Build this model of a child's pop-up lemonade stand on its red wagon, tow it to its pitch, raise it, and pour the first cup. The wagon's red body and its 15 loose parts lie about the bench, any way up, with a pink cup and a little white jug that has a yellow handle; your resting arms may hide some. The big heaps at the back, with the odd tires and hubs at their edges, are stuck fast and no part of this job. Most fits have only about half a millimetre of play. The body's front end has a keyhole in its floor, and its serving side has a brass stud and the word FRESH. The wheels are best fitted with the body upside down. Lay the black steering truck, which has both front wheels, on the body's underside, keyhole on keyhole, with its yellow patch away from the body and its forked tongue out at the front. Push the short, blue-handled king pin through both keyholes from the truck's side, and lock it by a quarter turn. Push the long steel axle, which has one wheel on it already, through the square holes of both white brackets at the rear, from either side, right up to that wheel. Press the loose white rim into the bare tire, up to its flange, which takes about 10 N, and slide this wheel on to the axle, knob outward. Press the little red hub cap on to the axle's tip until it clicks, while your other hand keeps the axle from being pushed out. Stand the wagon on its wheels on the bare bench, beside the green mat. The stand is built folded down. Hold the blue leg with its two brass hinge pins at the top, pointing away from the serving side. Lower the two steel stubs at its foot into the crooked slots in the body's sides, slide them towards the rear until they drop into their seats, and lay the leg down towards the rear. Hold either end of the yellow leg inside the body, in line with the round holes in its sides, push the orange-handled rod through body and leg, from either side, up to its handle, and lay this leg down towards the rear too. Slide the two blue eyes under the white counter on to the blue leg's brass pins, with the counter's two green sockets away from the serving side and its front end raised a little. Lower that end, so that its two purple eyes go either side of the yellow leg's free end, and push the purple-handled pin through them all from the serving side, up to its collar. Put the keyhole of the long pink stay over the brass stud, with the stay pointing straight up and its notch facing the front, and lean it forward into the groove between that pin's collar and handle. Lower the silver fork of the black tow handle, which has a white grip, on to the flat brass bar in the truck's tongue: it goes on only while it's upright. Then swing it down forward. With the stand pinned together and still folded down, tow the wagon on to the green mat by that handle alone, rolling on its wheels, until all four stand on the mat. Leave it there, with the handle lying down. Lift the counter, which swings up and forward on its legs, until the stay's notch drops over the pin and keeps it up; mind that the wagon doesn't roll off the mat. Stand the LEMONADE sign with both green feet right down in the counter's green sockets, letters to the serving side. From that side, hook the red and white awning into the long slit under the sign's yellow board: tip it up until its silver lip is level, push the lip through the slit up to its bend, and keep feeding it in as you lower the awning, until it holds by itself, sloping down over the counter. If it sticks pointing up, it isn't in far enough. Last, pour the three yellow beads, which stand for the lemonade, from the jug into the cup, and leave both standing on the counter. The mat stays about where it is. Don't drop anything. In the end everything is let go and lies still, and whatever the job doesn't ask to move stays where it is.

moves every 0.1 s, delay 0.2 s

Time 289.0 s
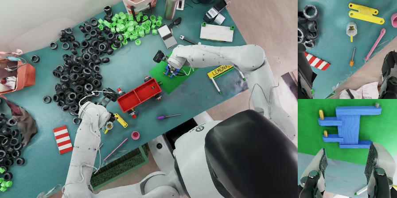C588 R536804310498600500553501585058e604700296 L444757241500600499585500447102e438670166

R501515500
R501514500
R501513500
R501511500
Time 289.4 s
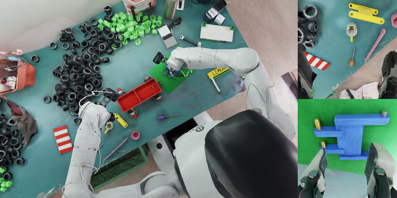C588 R536811310497600500553501585058e601705294 L444757241500600499585500447102e438670166

R501509500
R501508500
R501508501
R501508501
